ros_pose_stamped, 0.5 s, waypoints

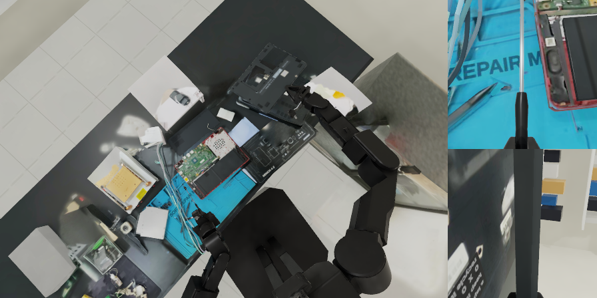R 570 -484 115, 92 25 -29, 28 8 96, 9. L 356 139 78, 69 -2 -73, -2 -100 0, 6. Camera 404 -21 1194, 10 -7 -99, -58 -81 0
right_pose: {position: {x: 0.5696, y: -0.4841, z: 0.1152}, orientation: {x: 0.489, y: 0.639, z: 0.471, w: 0.361}}
right_gripper: {position: 0.0095}
left_pose: {position: {x: 0.3558, y: 0.1389, z: 0.0782}, orientation: {x: 0.929, y: -0.010, z: 0.369, w: 0.005}}
left_gripper: {position: 0.0063}

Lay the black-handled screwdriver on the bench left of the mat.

right_pose: {position: {x: 0.5620, y: -0.4864, z: 0.0856}, orientation: {x: 0.504, y: 0.659, z: 0.443, w: 0.339}}
right_gripper: {position: 0.0000}
left_pose: {position: {x: 0.3593, y: 0.1404, z: 0.0881}, orientation: {x: 0.923, y: -0.011, z: 0.384, w: 0.006}}
left_gripper: {position: 0.0000}
